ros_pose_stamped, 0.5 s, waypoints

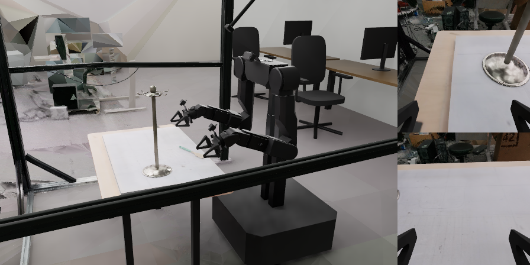R 444 -223 142, 94 1 -35, 0 -100 -3, 99. L 443 219 136, 93 -3 -36, -3 -100 1, 99. Camera 998 1682 802, -32 -88 -34, -94 35 0
right_pose: {position: {x: 0.4437, y: -0.2234, z: 0.1419}, orientation: {x: -0.823, y: 0.010, z: -0.568, w: 0.014}}
right_gripper: {position: 0.0992}
left_pose: {position: {x: 0.4427, y: 0.2194, z: 0.1365}, orientation: {x: 0.826, y: -0.007, z: 0.563, w: 0.013}}
left_gripper: {position: 0.0990}

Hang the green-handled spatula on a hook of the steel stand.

right_pose: {position: {x: 0.4427, y: -0.2679, z: 0.1418}, orientation: {x: -0.823, y: 0.010, z: -0.567, w: 0.016}}
left_pose: {position: {x: 0.4389, y: 0.1840, z: 0.1393}, orientation: {x: 0.841, y: -0.060, z: 0.537, w: 0.021}}
left_gripper: {position: 0.0917}
